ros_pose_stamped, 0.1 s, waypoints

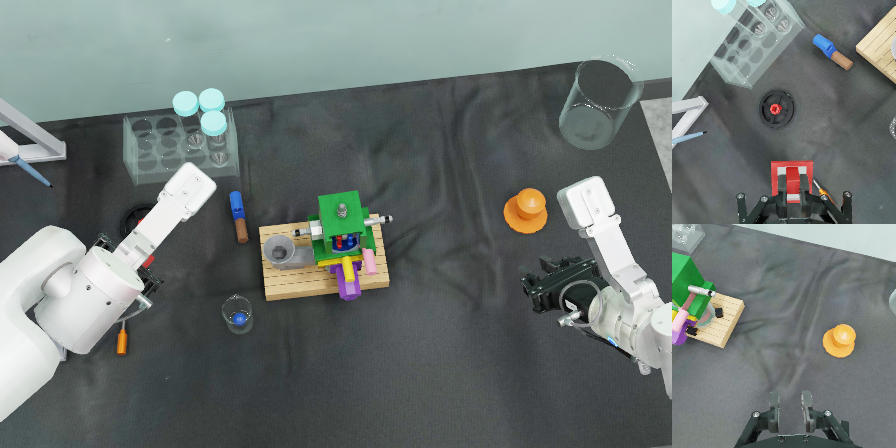R 444 -210 173, 66 26 -71, 37 -93 0, 21. L 516 272 158, 54 4 -84, -60 -68 -41, 11. Camera 86 69 1083, 44 -5 -90, -11 -99 0
right_pose: {position: {x: 0.4437, y: -0.2103, z: 0.1732}, orientation: {x: -0.908, y: -0.173, z: -0.375, w: 0.071}}
right_gripper: {position: 0.0213}
left_pose: {position: {x: 0.5157, y: 0.2718, z: 0.1580}, orientation: {x: -0.883, y: 0.377, z: -0.251, w: 0.128}}
left_gripper: {position: 0.0113}

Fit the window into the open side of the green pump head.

right_pose: {position: {x: 0.4437, y: -0.2104, z: 0.1731}, orientation: {x: -0.908, y: -0.173, z: -0.374, w: 0.071}}
right_gripper: {position: 0.0207}
left_pose: {position: {x: 0.5081, y: 0.2140, z: 0.1949}, orientation: {x: -0.858, y: 0.306, z: -0.386, w: 0.147}}
left_gripper: {position: 0.0000}
